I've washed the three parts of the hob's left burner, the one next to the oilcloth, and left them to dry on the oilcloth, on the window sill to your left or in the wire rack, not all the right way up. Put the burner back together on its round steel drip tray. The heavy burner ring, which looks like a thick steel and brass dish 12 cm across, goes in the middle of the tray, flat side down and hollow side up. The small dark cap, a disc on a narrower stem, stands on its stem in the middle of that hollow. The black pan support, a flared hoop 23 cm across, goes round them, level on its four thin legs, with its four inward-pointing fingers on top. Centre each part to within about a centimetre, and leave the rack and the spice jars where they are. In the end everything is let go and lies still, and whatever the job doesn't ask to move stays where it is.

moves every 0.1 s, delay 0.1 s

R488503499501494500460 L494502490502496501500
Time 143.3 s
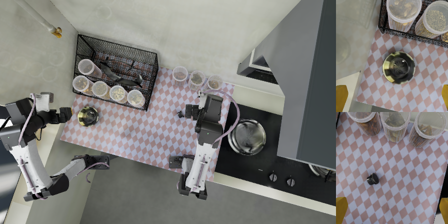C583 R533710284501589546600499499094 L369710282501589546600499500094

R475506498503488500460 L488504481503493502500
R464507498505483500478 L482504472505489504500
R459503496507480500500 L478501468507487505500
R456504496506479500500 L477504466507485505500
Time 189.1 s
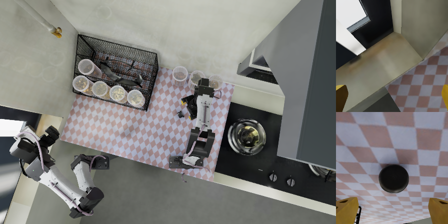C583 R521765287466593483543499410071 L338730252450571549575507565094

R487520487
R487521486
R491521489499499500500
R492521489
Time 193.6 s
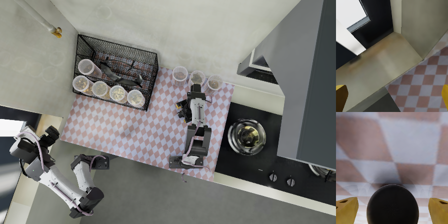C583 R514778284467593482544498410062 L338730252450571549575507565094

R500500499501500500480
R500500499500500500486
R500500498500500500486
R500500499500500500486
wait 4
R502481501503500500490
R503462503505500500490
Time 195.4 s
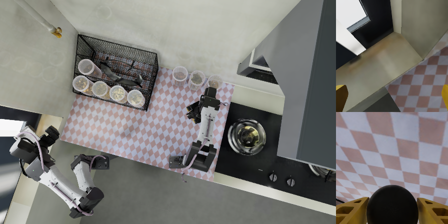C583 R529762280470595496550512414047 L338730252450571549575507565094

R523493489509490497490
R524492491510491497490
R518493494508493497490
R515494494508494497490
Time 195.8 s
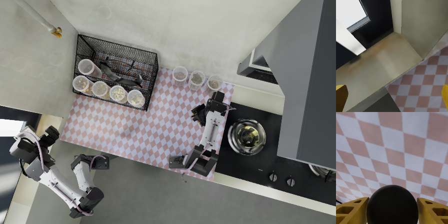C583 R535761278470595500555517418047 L338730252450571549575507565094

R514494495507494497490
R514493494507495498490
R513493495507495498490
R510494496506496498490
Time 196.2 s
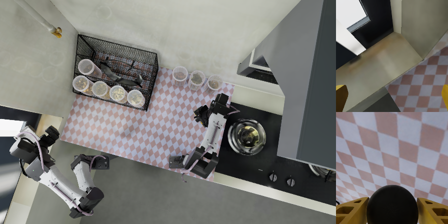C583 R538761277471596503558520421047 L338730252450571549575507565094

R505496499504497499490
R501499501503497501490
R500500502502498502490
R500500502
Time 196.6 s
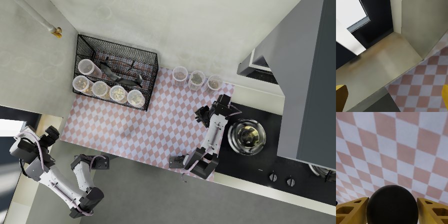C583 R539760276471596504560521423047 L338730252450571549575507565094

R501500502
R501499502
R502499502
R502499502
R502499501
R502498501
R502498501
R502498502
R502498502
R502498501
R502498502
R502498502
R514496496506500495490
R526493490511500491490
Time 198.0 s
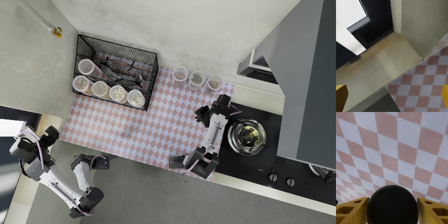C583 R539761277470595504560522423047 L338730252450571549575507565094

R536490483514501486490
R540487478514500482490
R541487477513500480490
R542490476512499480490
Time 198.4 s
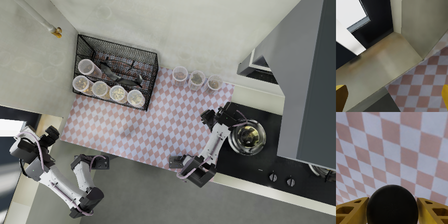C583 R550758272484597521559526424047 L338730252450571549575507565094

R543491475511500480490
R542491475510500480490
R541490476509500479490
R540489477509500479490
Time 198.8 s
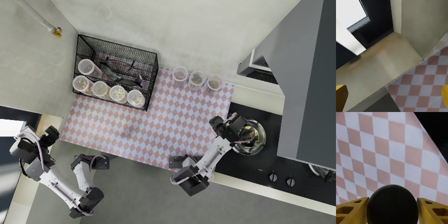C583 R563756267501595532560525424047 L338730252450571549575507565094

R540489477508501479490
R539489477507502479490
R538489479507502479490
R537489479506502479490
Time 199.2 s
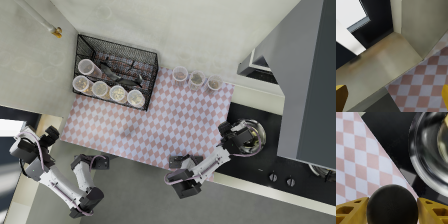C583 R579753260526587542561519423047 L338730252450571549575507565094

R536490480506502479490
R535491482507502479490
R534494481506502479490
R530496481504503481490
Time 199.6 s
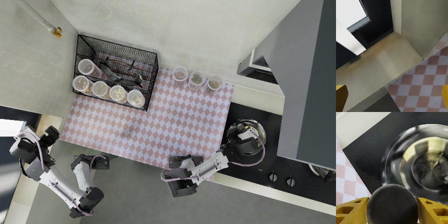C583 R591751255546576546560512421047 L338730252450571549575507565094

R519497485502501487490
R515501487501501489490
R515503489501501490490
R514506488501502491490
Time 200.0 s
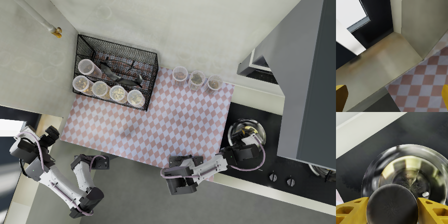C583 R600751251560565547558505419047 L338730252450571549575507565094

R508507491500501495490
R506508492500501496490
R506506493500501496490
R506507492500501496490
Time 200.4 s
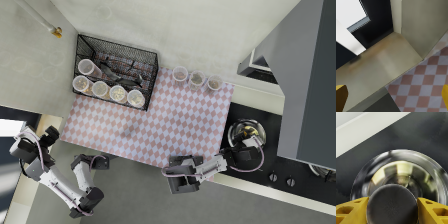C583 R602753250563562547557503418047 L338730252450571549575507565094

R504506492499501497490
R503506494
R502507495
R502508494500500497490
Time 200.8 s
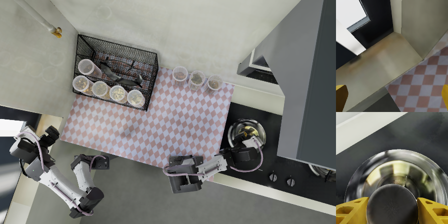C583 R603755249565560546557502418047 L338730252450571549575507565094

R501506494
R501504495
R501500496
R501499496
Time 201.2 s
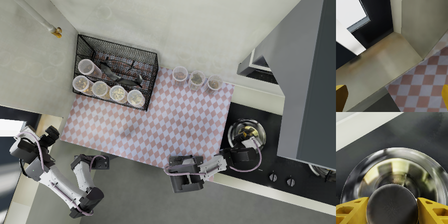C583 R603757249565560546556502418047 L338730252450571549575507565094

R501499496
R501499496
R501499496
R501499496
R501499496
R501499497
R500499498
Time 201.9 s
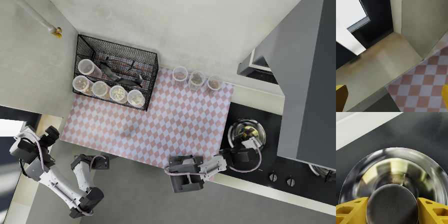C583 R604758248566560546557502418047 L338730252450571549575507565094

R500498499
R500498499
R501498499
R501497499
R500498499
R500498499
R500498499
R501497499
R501497499
R501497500
R514500506499501498490
R526503511499502497490
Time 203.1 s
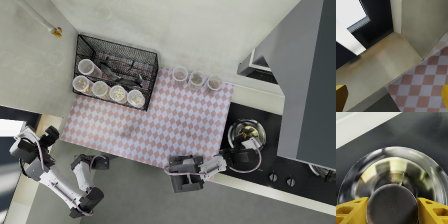C583 R604758248566559546557501418047 L338730252450571549575507565094

R532505514499502497490
R526498511499503496490
R516498507500502497490
R508503503
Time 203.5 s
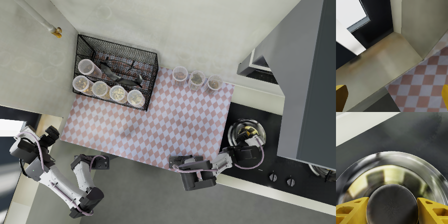C583 R610762250567559545556499417047 L338730252450571549575507565094

R504508502500502500490
R500511501
R497514500499502503490
R498512501499502503490
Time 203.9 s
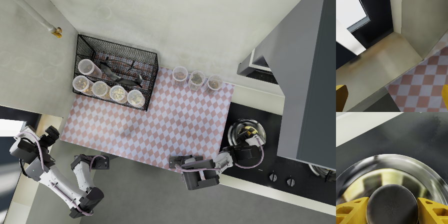C583 R612764250568558545556499417047 L338730252450571549575507565094

R499510501
R500510501
R499512501
R499510501
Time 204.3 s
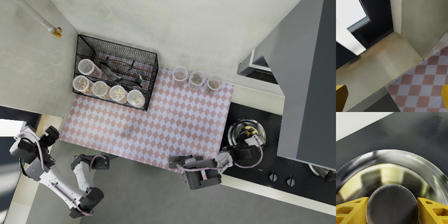C583 R612767250568558545556499417047 L338730252450571549575507565094

R499506501
R500503501
R499503503501501501490
R498504503501500502490
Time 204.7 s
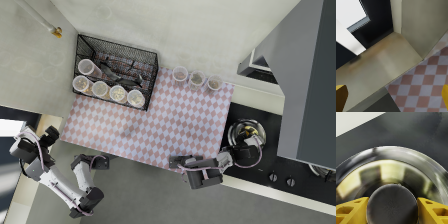C583 R611768250567559545556499417047 L338730252450571549575507565094

R498505503
R498504503
R498504503
R498503503
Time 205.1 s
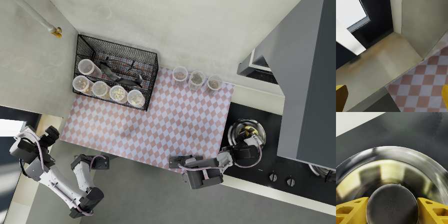C583 R611768250567559545556499417047 L338730252450571549575507565094

R498503503
R498503503
R498503503
R498503503
R498503503
R498502503
R499501503
R499501502
R499501502
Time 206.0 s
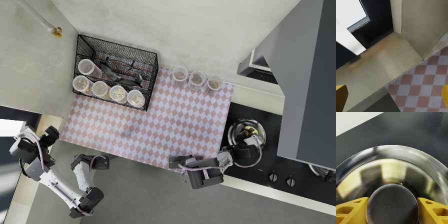C583 R611769251567559545556500417047 L338730252450571549575507565094

hold
hold
hold
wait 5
R500500499500500500522
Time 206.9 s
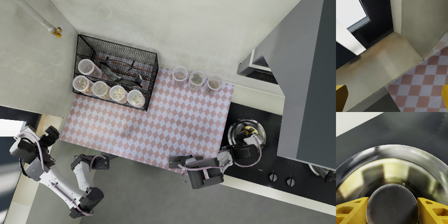C583 R611769251566559546556501417047 L338730252450571549575507565094

R500500499500500499522
R500500500500500499516
R500500499
hold
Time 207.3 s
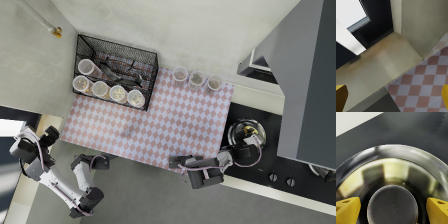C583 R611769251566559546556501417067 L338730252450571549575507565094

hold
hold
hold
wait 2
R499476497501500498500
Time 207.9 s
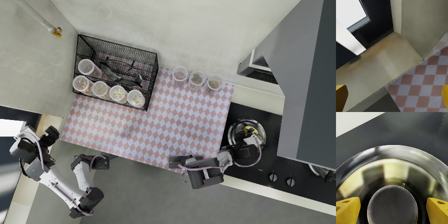C583 R611769251567559546556500417067 L338730252450571549575507565094

R498452495503499495500
R493435499503497492500
R494425503504496488500
R486438509502493490465
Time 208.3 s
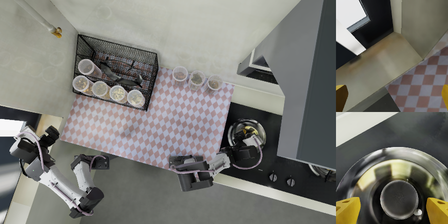C583 R606760251565559547558502418067 L338730252450571549575507565094

R478454515501491493464
R473469520500489495482
R470477523500487496500
R468482523499487496500
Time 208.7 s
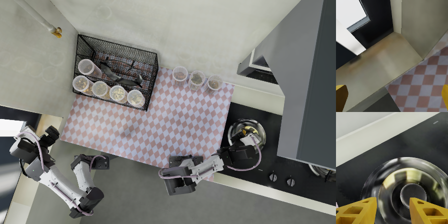C583 R598749255563557553564501423032 L338730252450571549575507565094

R466486523499487497500
R465489522499486498500
R465492520499487499500
R464493521499486498500
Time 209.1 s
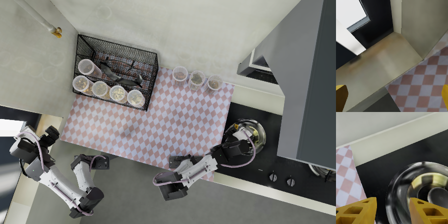C583 R587745263555556562575500433032 L338730252450571549575507565094

R462492522500485498500
R474494513500490498500
R474494513500489498500
R469494515500487498500
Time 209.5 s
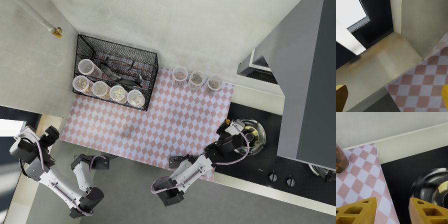C583 R577743269546555570583500444032 L338730252450571549575507565094

R462491520501484497500
R461489521501483497500
R473493513501489498500
R474490512501489497500
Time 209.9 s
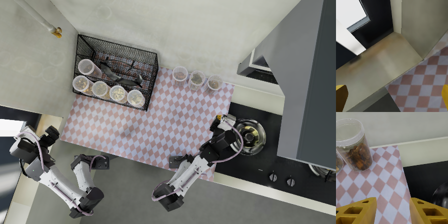C583 R565741277534553578592500460032 L338730252450571549575507565094

R471485515502487496500
R477487512502489496500
R476483513503489495500
R472478515504487495500
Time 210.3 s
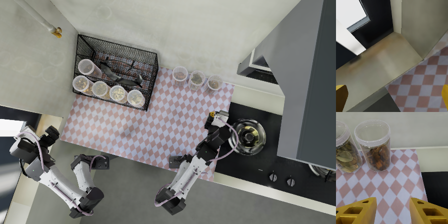C583 R557739281526552581596499471032 L338730252450571549575507565094

R477478513504489495500
R477477515504489495500
R472476518504486494500
R466477522504483494500
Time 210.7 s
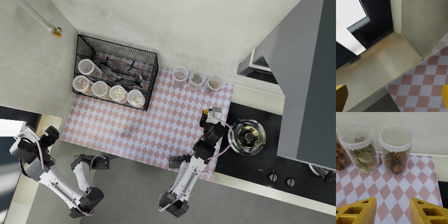C583 R548737285515550585599498484032 L338730252450571549575507565094

R466479524503483495500
R465480524504483495500
R464479523504483495500
R476480515504489496500
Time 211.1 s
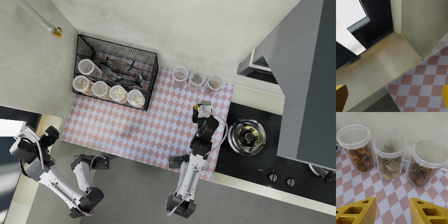C583 R535735292499550587600496503032 L338730252450571549575507565094

R475476515505489496500
R471473517506487496500
R477475514506490496500
R476476514505490496500
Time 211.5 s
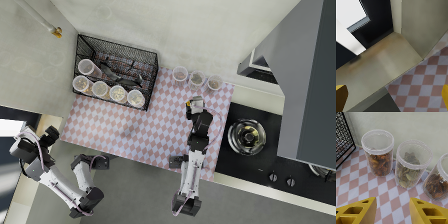C583 R525733297487549586598494519032 L338730252450571549575507565094

R470475516505488496500
R477477514505490496500
R476478514505490496500
R471476516506489497500
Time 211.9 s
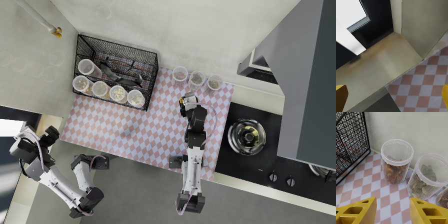C583 R517731301478549585596493529032 L338730252450571549575507565094

R476477514506491497500
R475477514505491497500
R470477515505490497500
R476478513505492497500
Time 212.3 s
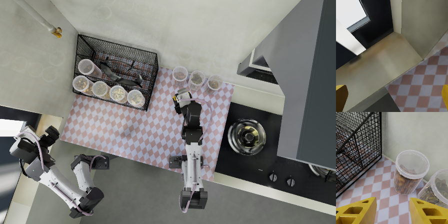C583 R508728305469548582592492539032 L338730252450571549575507565094

R475479513505492497500
R471478516506491498500
R464477519506489498500
R462478520506490498500
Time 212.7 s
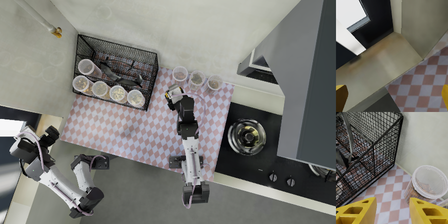C583 R496726309459547578586491550032 L338730252450571549575507565094

R461478520506490498500
R461478520506490498500
R463480520506491497500
R462482519506491497500
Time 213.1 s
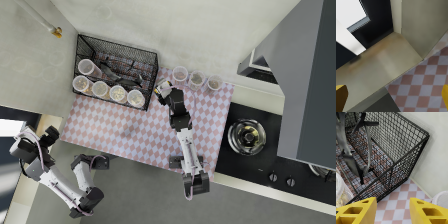C583 R484724314451546574580489560032 L338730252450571549575507565094

R463485519506492498500
R464488520505493498500
R469494520504494497500
R473496520504496497500
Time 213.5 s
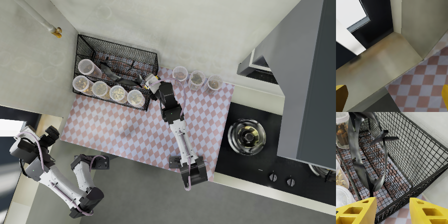C583 R471724319444546569573488568032 L338730252450571549575507565094

R483495516504498498500
R487495514504499498500
R490494514504500499500
R490494514504500499500
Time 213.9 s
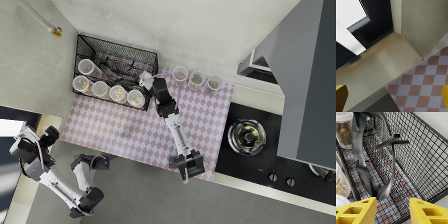C583 R464727323442548566570488571032 L338730252450571549575507565094

R492494512504501499500
R493493511504501499500
R494492511504501499500
R494492512504501499500
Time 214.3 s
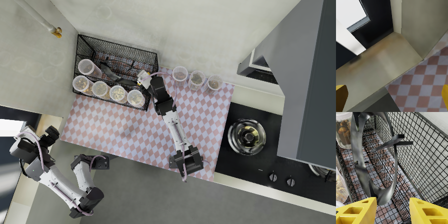C583 R462730325441548565569488571032 L338730252450571549575507565094

R494492512504501499500
R496490510504501499500
R497489509504501499500
R497488509504501500500
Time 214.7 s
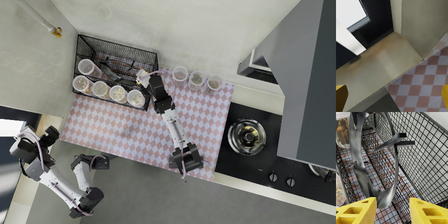C583 R461731326442549565569487571032 L338730252450571549575507565094

R497489508504501500500
R497489507504501499500
R498488506504501499500
R498488507504501499500
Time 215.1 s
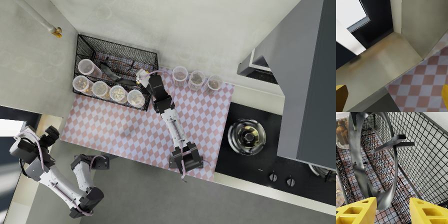C583 R460731327442548565569487571032 L338730252450571549575507565094

R499488507504501500500
R498488507504501500500
R499489506504501499500
R499489506503501499500
R499490506503501499500
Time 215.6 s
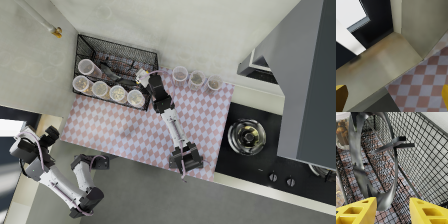C583 R460731327441548565569487571032 L338730252450571549575507565094

R499489506503501499500
R499490506503501499500
R499490506503501499500
R499490506503501499500
R499490506503501499500
R499490506503501499500
R499492504
R500497502
hold
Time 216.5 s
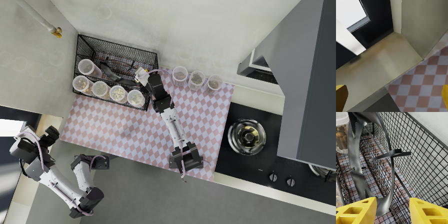C583 R460728328442546567569485571032 L338730252450571549575507565094

hold
hold
R493504510
R487505517499498499500
R487506517
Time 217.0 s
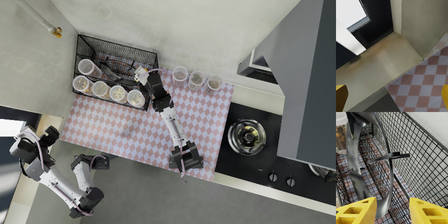C583 R459728330442546567569485571032 L338730252450571549575507565094

R489507513
R490505511
R490504510
R491504509
